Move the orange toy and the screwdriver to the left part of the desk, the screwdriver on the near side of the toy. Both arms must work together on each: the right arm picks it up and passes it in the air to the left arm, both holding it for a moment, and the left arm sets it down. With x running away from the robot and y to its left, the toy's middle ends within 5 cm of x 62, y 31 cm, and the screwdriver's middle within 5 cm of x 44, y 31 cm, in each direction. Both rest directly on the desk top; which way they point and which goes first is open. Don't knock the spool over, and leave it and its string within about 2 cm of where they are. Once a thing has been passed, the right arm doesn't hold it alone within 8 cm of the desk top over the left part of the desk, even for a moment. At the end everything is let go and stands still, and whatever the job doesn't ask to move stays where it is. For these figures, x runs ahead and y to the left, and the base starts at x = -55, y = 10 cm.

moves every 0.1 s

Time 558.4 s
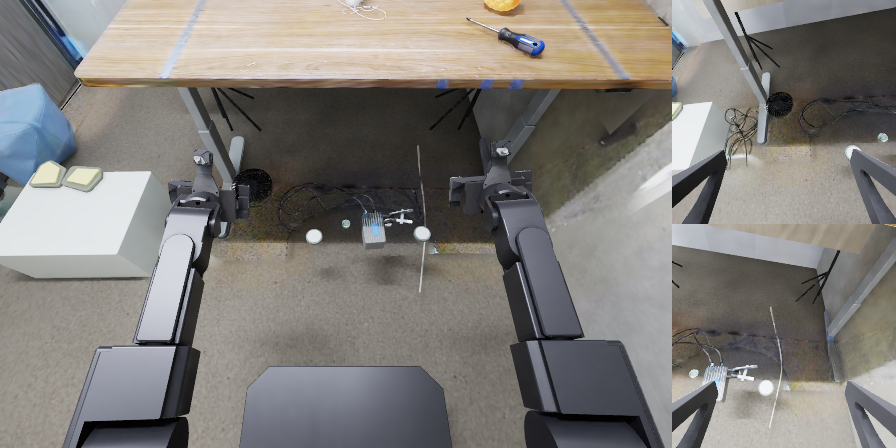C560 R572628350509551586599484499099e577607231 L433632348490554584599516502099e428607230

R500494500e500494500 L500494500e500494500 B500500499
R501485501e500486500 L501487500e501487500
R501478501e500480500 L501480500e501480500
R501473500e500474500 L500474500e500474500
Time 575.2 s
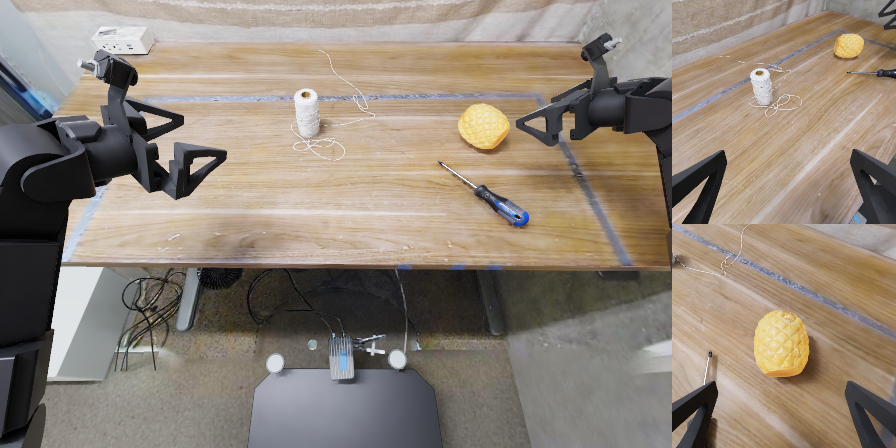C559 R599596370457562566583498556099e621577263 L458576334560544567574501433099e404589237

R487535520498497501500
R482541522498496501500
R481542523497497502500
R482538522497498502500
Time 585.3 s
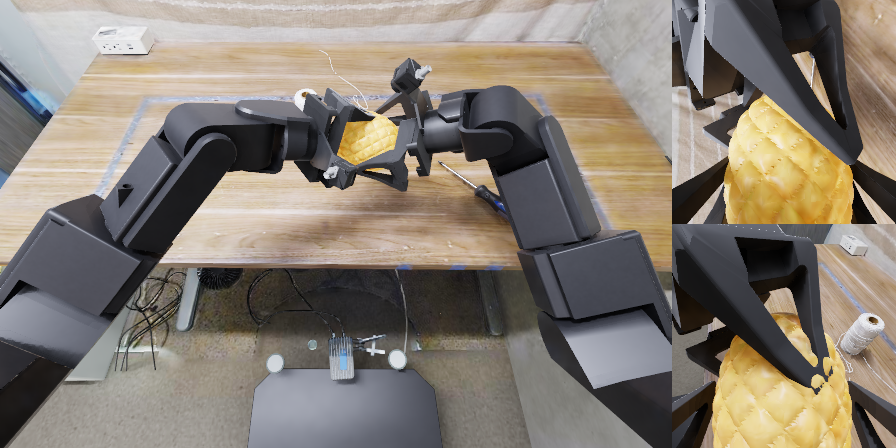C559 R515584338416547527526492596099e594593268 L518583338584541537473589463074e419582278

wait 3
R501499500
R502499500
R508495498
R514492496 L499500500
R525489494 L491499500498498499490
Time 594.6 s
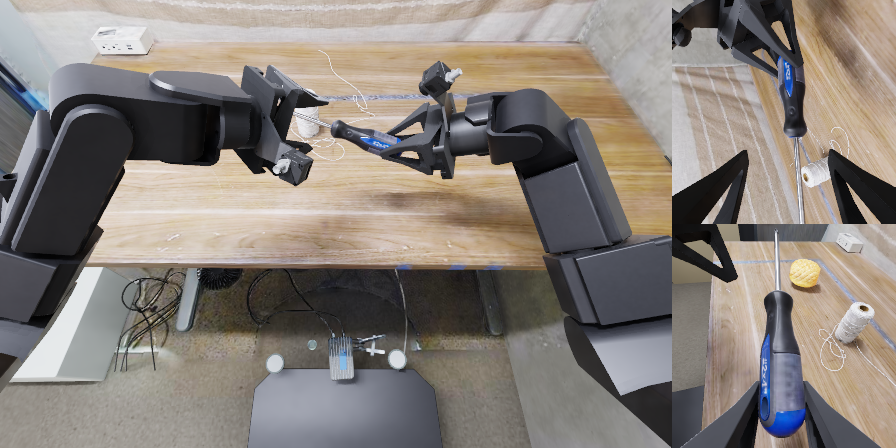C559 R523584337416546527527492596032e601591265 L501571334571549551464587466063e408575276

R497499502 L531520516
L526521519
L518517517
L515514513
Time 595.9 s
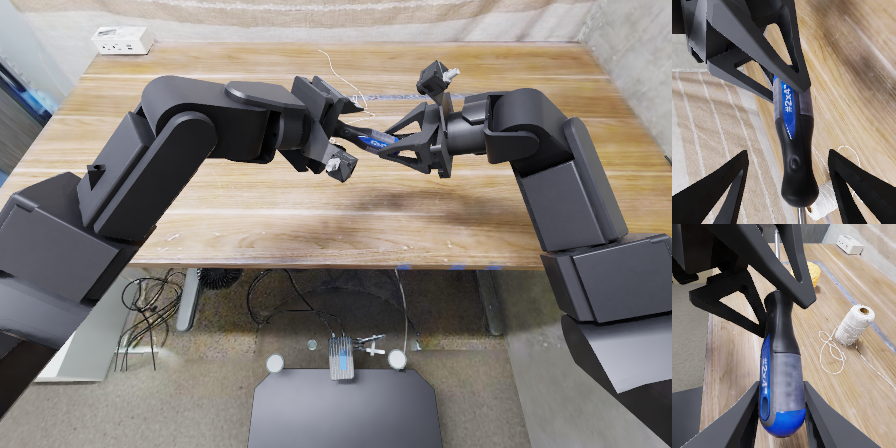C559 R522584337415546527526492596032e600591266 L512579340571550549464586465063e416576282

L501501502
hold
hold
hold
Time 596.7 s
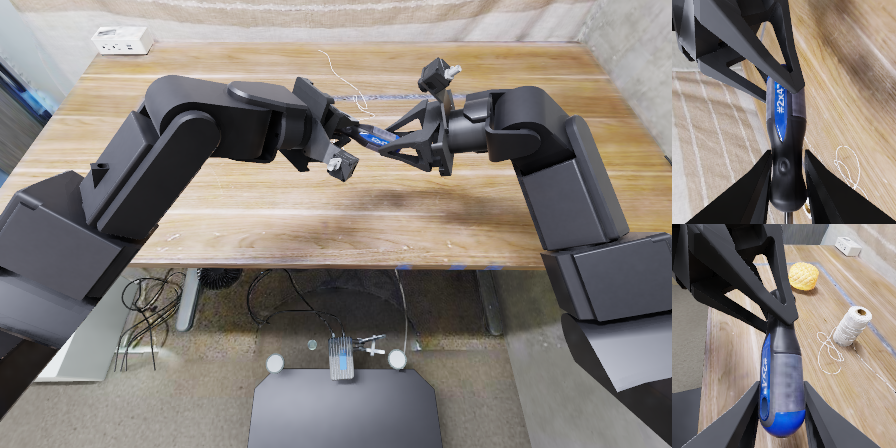C559 R523583338415546528527491596032e600591266 L512579341571551549463586465026e417576282

R499502498 L500498499501500500475
R500502498 L500498499501500500475
R499501498 L501498499500501500475
R499501498
R499501498
L500498499
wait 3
R500501499499500500539
R500501499499500500539
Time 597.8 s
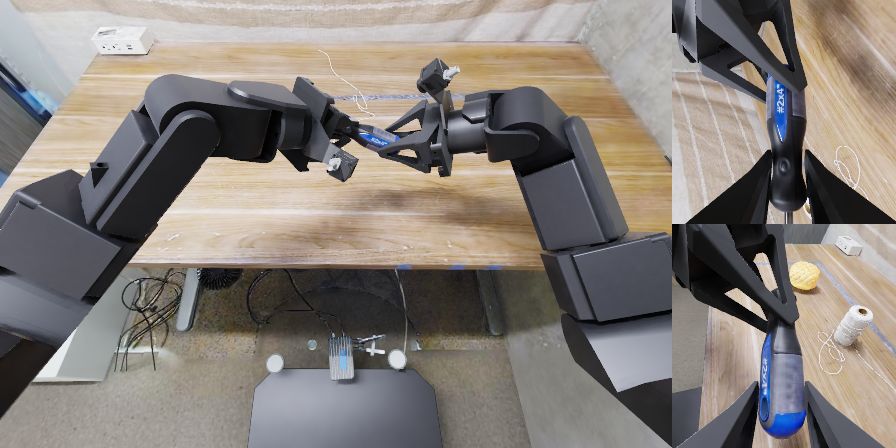C559 R522584337415546527526492596045e600591266 L512579341571551549463586465026e417576282

R501500499500500500535
R502498501500500500515
R502499501
R502499501
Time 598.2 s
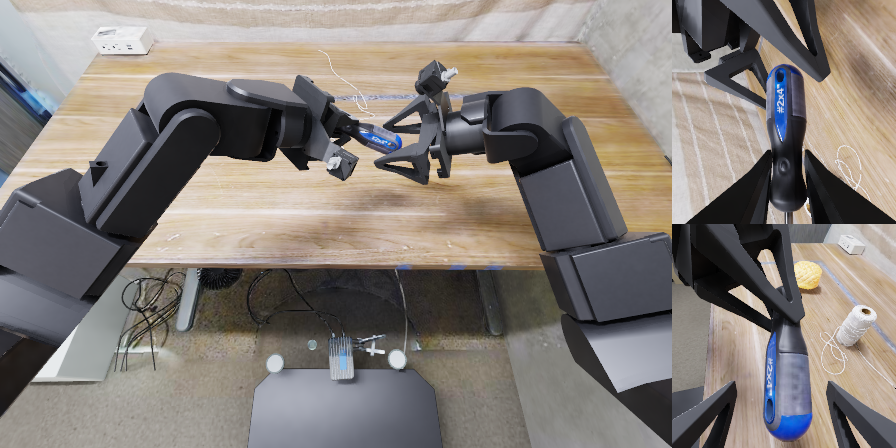C559 R522584337415546526526492596070e600591266 L512579341571550549463586465026e417576283

R502499502
R501499501
R502498501
R503497500
R508494498 L498499500
R515492497 L497499500500499500490
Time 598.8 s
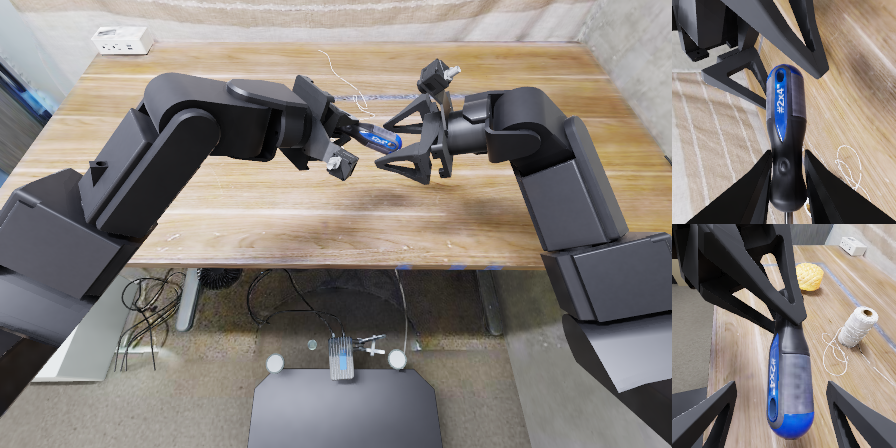C559 R523583336415546525525493597070e601590266 L512579341571550549463586465026e416576282

R525489495501502499500 L489499500498497498490
R531488494501504499500 L482499499496495496490
R537489492501506499500 L468502502493491495490
R540491491500507500500 L461504502491489494490
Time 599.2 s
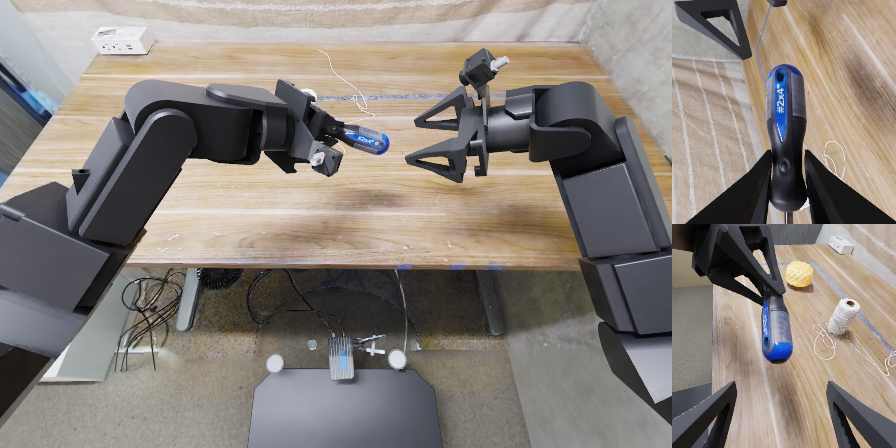C559 R535579334416545530531493595070e609588260 L505580341570550550471585455026e414579277

R542494491499510500500 L455508504489485493490
R541498492499513499500 L451512504486482491490
R537500492499513499500 L450517506484480490490
R535500493500512500500 L449522508483480490490
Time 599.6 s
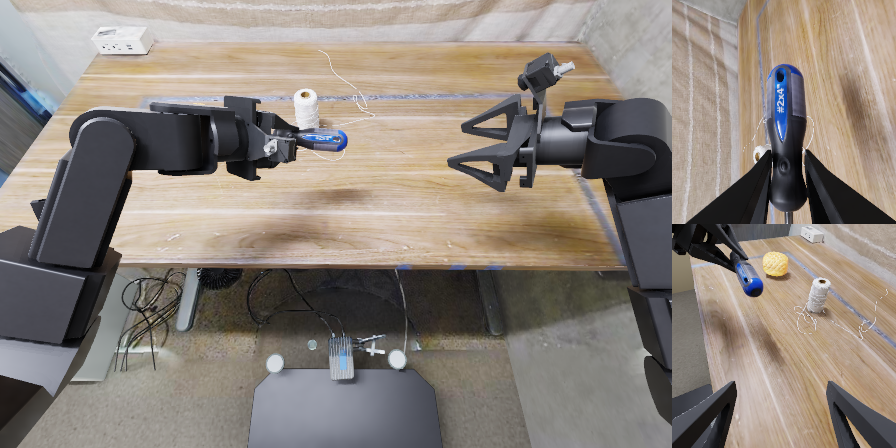C559 R550579332422546543546496589070e616587249 L488584341565552555494576436026e411585264

R530499495500511500500 L450525509482480489490
R527501495499510499500 L451525508482479489490
R518499496500506499500 L451525507482479489490
R513499497501504499500 L455525506482480488490e498505479
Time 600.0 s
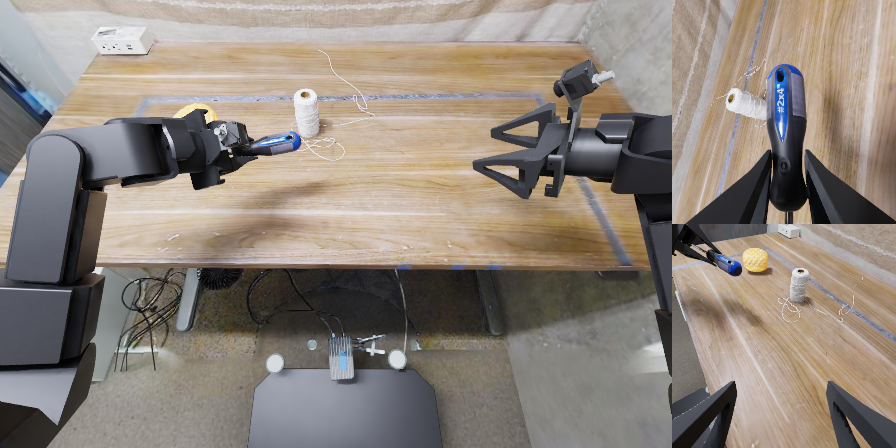C559 R558579330427546551556497583070e619587241 L470592343558557559523557421026e411590254

R507499499 L454527506482480489490e495502482
R504500499 L451528505481481490490
R502499499 L447528505481480490490
R502499499 L446527505482479491490
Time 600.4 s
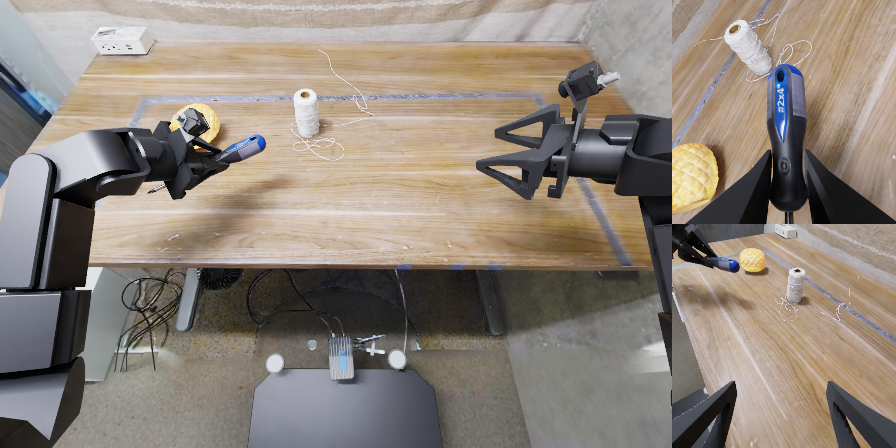C559 R559579330428545552557497582070e619588240 L454601345552562558551532420026e410591248

R502499499 L451528503482480491490
R503499499 L453529502483482491490
R502499500 L459530502486485492490
L463532501488486493490
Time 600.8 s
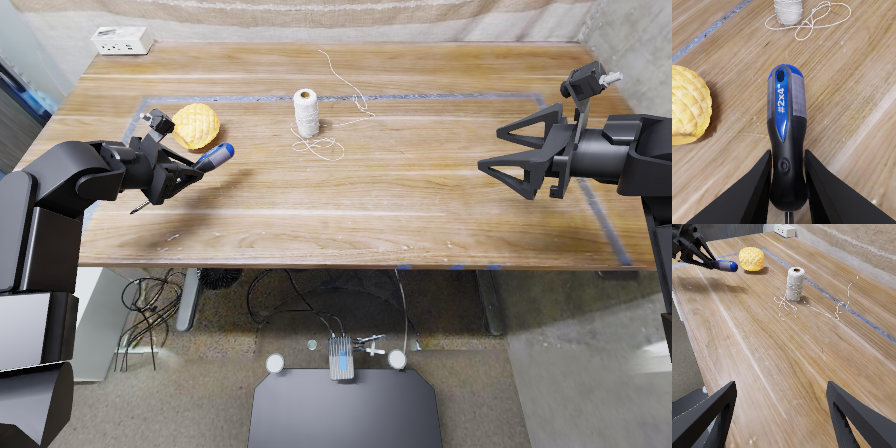C559 R560579330428546552557497582070e619587240 L439610347547568556570509430026e408590246

L474532500491490495490
L482531499493493497490
L489527499496496498490
L494523499498498498490
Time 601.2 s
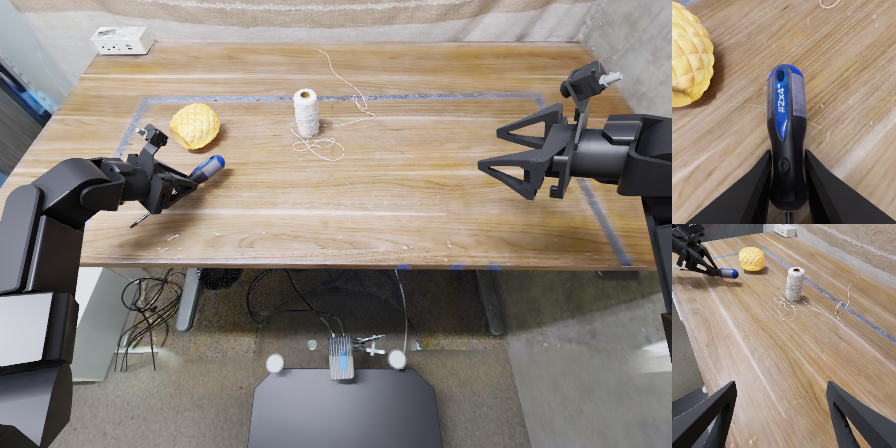C559 R560579330428546552557496582070e619587240 L433620347545570556576503435026e408590246

L497517498
L499512498
L501508498
L501506498
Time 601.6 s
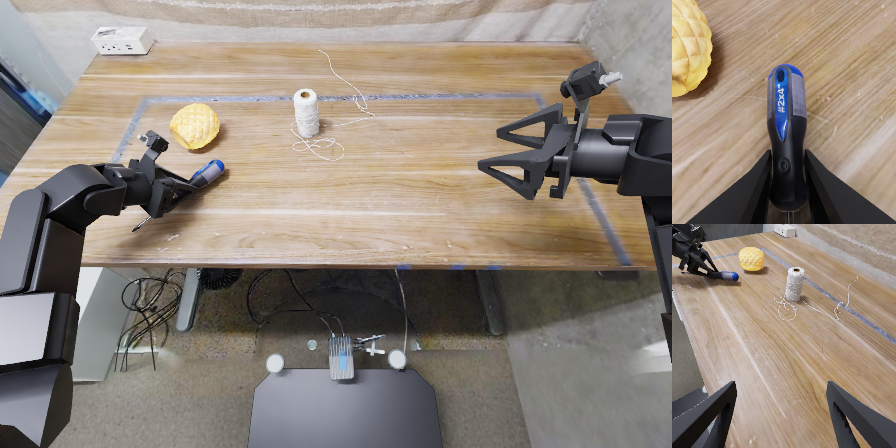C559 R560579330428546552557496582070e619587240 L432623347545570556576502435026e408590246

L502505498
L501505498
L501505498
L501504498
L501502499
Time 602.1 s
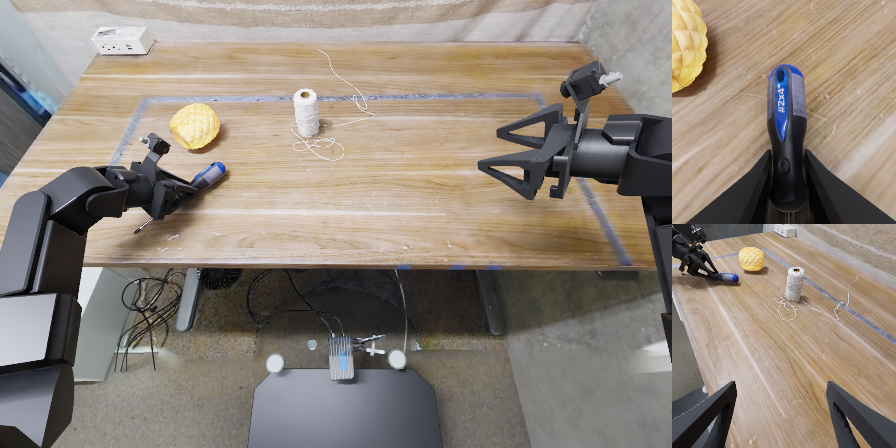C559 R560579330428546552557496582070e619587240 L432624347545570555576501435026e408591245

hold
hold
hold
L499499500500500500540
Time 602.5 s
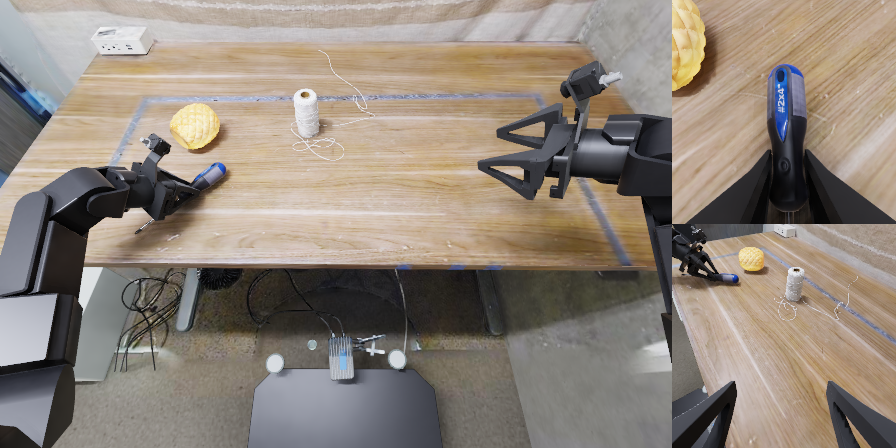C559 R560579330428546552557496582070e619587240 L432624347546570555576501435027e408591245

L500499500500500500540
L500499501500500500535
L499499501500500500514
hold
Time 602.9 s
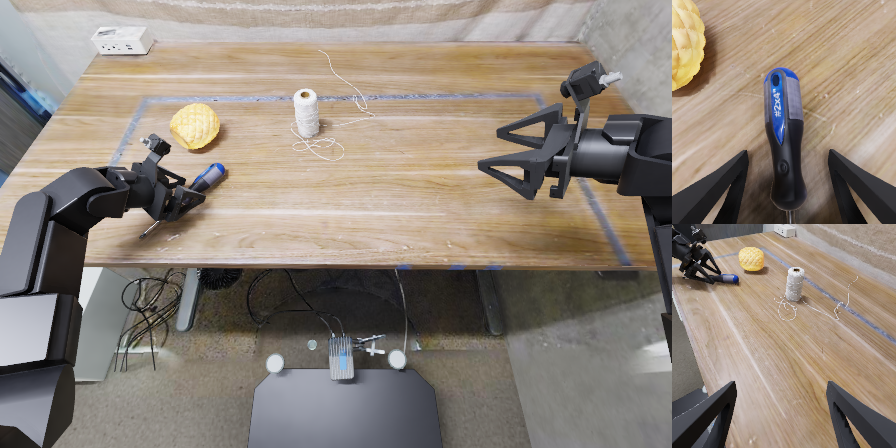C559 R560579330428546552557496582070e619587240 L432624347546570555576501435064e408591245

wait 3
L499498499
L499496499
L496490496
L495483495
L491474491
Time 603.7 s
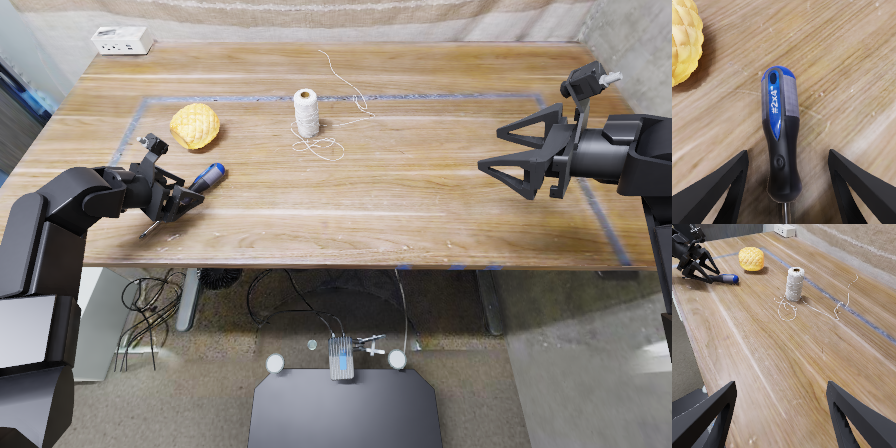C559 R560579330428546552557496582070e619587240 L432622345547571553576498435064e408590244

L488465489
L485459489503500503500
L486458488503500503500
L489462489503501503500
